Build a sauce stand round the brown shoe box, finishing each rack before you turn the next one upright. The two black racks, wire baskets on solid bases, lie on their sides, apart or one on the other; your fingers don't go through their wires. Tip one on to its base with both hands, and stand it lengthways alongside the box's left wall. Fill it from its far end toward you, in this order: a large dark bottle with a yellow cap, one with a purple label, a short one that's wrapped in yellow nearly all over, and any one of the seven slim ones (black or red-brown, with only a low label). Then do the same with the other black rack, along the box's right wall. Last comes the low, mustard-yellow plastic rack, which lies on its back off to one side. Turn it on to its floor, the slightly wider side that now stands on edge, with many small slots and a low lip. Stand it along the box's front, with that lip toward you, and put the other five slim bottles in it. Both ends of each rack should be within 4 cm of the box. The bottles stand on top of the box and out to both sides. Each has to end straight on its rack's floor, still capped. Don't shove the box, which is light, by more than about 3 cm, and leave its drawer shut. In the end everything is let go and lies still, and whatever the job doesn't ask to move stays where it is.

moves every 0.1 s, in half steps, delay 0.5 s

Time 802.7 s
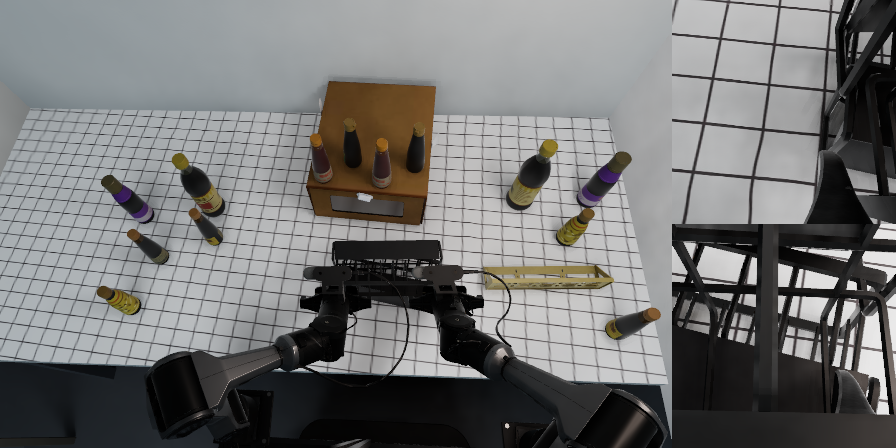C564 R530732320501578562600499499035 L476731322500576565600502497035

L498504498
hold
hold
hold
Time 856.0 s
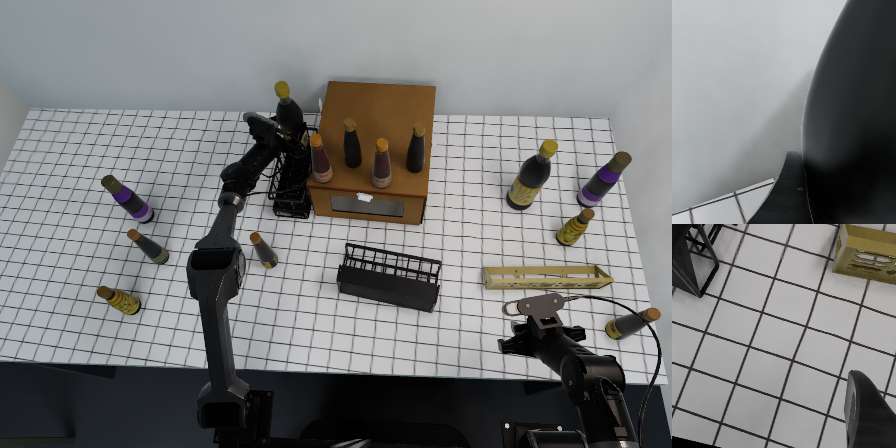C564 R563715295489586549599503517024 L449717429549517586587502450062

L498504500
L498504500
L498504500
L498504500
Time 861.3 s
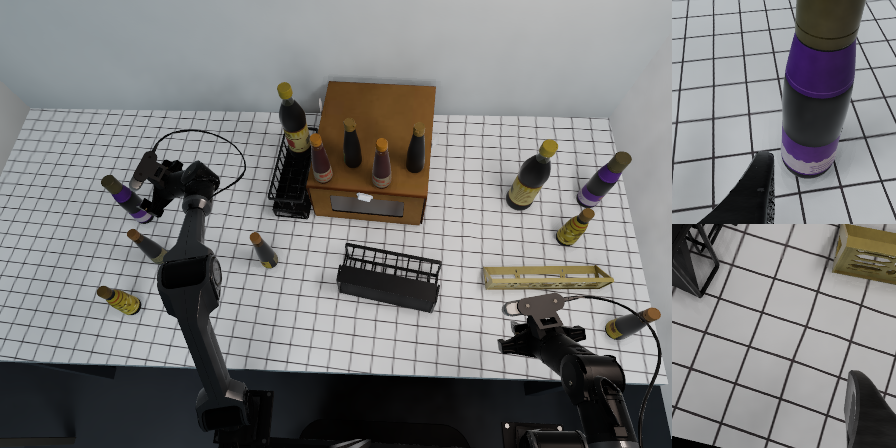C564 R563715295489586549599503517024 L359721386417552521527503596085

L492492501
L496490500
L496490500
L496490500
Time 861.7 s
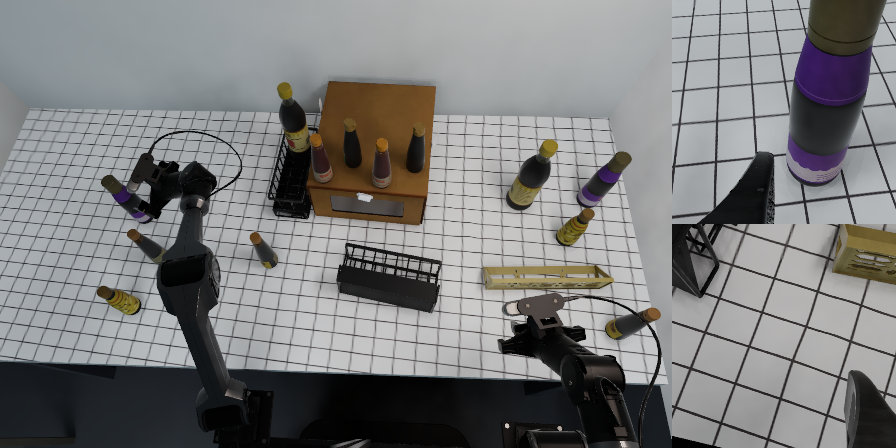C564 R563715295489586549599503517024 L356722386417552519524502597085

L496490500
L496490500
L498492500
L498496500
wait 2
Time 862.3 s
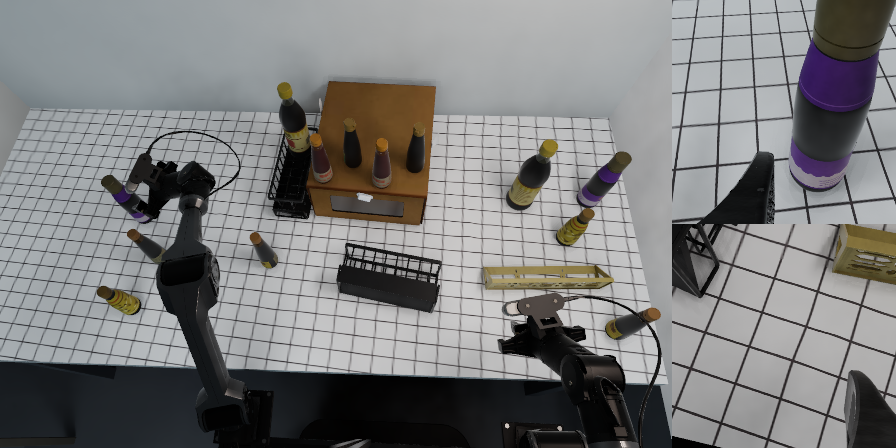C564 R563715295489586549599503517024 L355722386416551519523502597085

hold
L478510504
L457522509
L441530512
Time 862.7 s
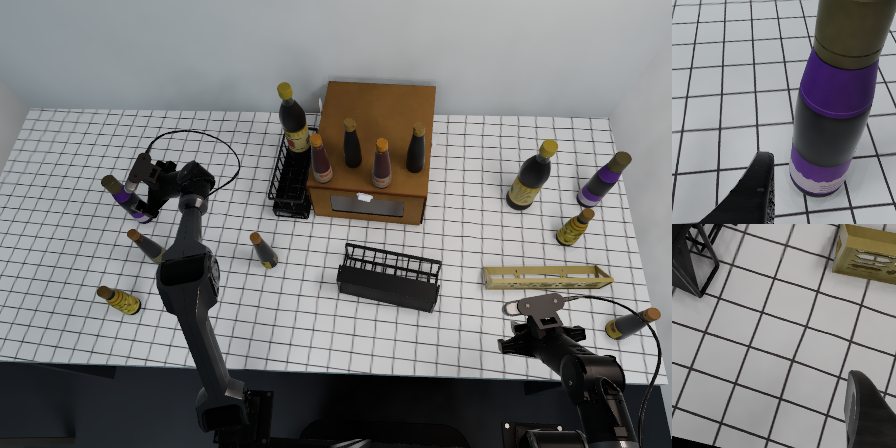C564 R563715295489586549599503517024 L355721386416550519523502597085

L443534514
L453530515
L473520513
L481516514
L483514514
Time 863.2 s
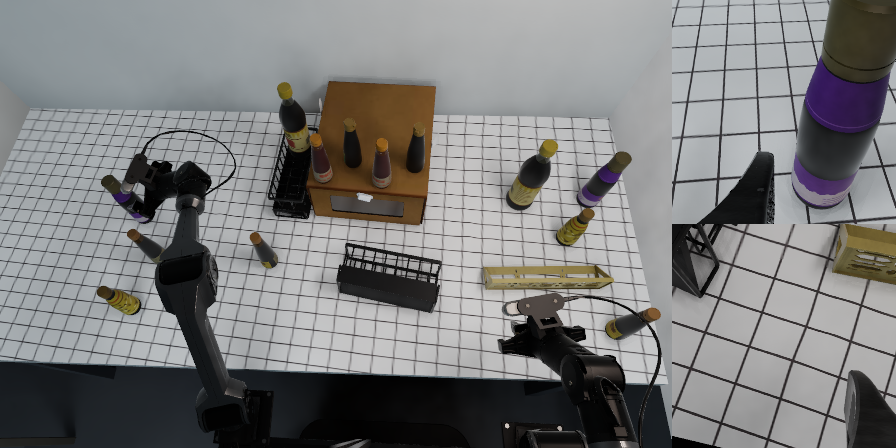C564 R563715295489586549599503517024 L351723386415550518521501598085

L481514514
L483512512
L485512512
L487512511
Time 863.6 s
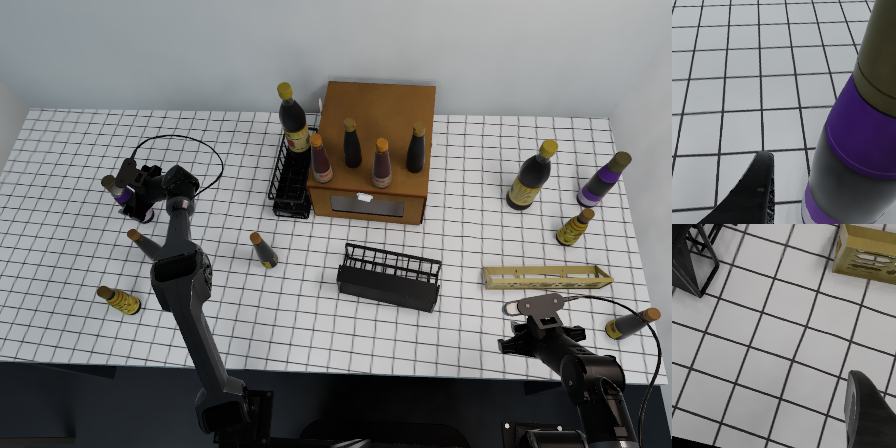C564 R563715295489586549599503517024 L343727387415550517520501598085

L487512511
L487512509
L493510509
L499506508
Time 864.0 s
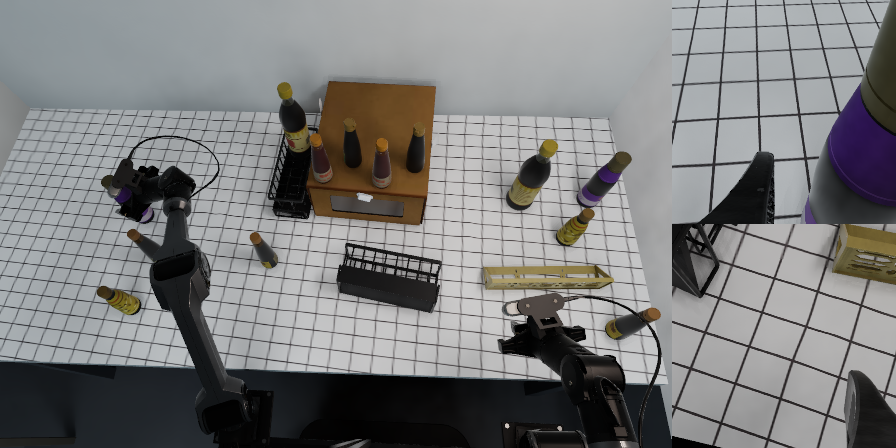C564 R563715295489586549599503517024 L340729388415550517520501598085

L503504508
L503504508
L505504508
L505506508
